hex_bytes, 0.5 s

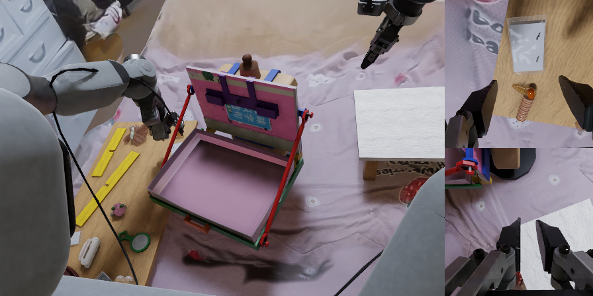R 205 481 610, -32 92 22, 53 -2 85, 18. L -332 753 752, -4 96 26, -99 0 -15, 59. Camera 860, -16 74 66, 98 22 0

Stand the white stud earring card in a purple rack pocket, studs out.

800800800800800800CFD800818A0A81D824800683
